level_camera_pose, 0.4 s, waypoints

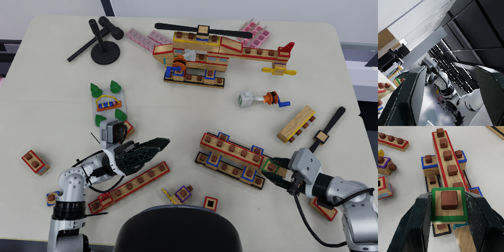R 184 578 161, -72 51 48, 56 2 83, 31. L -57 480 176, 87 -47 16, -29 -74 -61, 49. Camera 700, 0 91 42, 100 0 0
R546645290428551548556502583031 L486620294587453516471426439049

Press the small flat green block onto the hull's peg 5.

R543643297422550537545505589000 L486620294586452515470427439049
